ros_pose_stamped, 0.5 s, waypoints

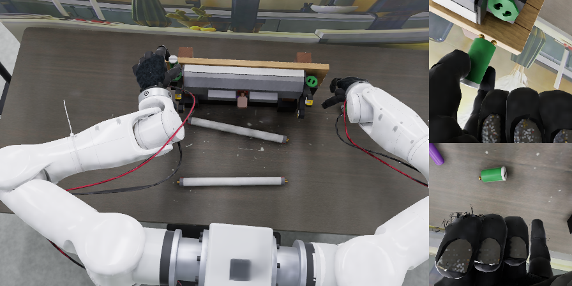R 542 -310 122, -9 42 -90, -88 38 27, 61, tips -23 -116 208, -14 -192 202, 2 -128 109, 15 -127 98, 24 -125 89. L 515 190 334, 65 -61 -46, 67 74 -2, 18, tips -9 144 189, -4 166 183, -18 123 105, -6 123 92, 0 126 80. Camera -41 48 1253, 34 1 -94, 7 -100 1
right_pose: {position: {x: 0.5419, y: -0.3096, z: 0.1218}, orientation: {x: -0.515, y: 0.828, z: 0.210, w: 0.074}}
right_gripper: {position: 0.0612}
right_thumb: {thumb_x: -0.0233, thumb_y: -0.1162, thumb_z: 0.2082}
right_index: {index_x: -0.0137, index_y: -0.1921, index_z: 0.2023}
right_middle: {middle_x: 0.0023, middle_y: -0.1283, middle_z: 0.1094}
right_ring: {ring_x: 0.0151, ring_y: -0.1272, ring_z: 0.0979}
right_little: {little_x: 0.0243, little_y: -0.1251, little_z: 0.0894}
left_pose: {position: {x: 0.5150, y: 0.1897, z: 0.3339}, orientation: {x: 0.303, y: 0.798, z: -0.197, w: 0.482}}
left_gripper: {position: 0.0178}
left_thumb: {thumb_x: -0.0088, thumb_y: 0.1440, thumb_z: 0.1893}
left_index: {index_x: -0.0040, index_y: 0.1657, index_z: 0.1835}
left_middle: {middle_x: -0.0182, middle_y: 0.1227, middle_z: 0.1049}
left_ring: {ring_x: -0.0062, ring_y: 0.1230, ring_z: 0.0924}
left_little: {little_x: -0.0003, little_y: 0.1260, little_z: 0.0801}

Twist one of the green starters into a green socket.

right_pose: {position: {x: 0.5502, y: -0.3255, z: 0.0950}, orientation: {x: -0.638, y: 0.764, z: 0.097, w: 0.017}}
right_gripper: {position: 0.0631}
right_thumb: {thumb_x: -0.0231, thumb_y: -0.1162, thumb_z: 0.2083}
right_index: {index_x: -0.0134, index_y: -0.1919, index_z: 0.2023}
left_pose: {position: {x: 0.5145, y: 0.1899, z: 0.3335}, orientation: {x: 0.303, y: 0.799, z: -0.195, w: 0.482}}
left_gripper: {position: 0.0000}
left_ring: {ring_x: -0.0060, ring_y: 0.1230, ring_z: 0.0926}
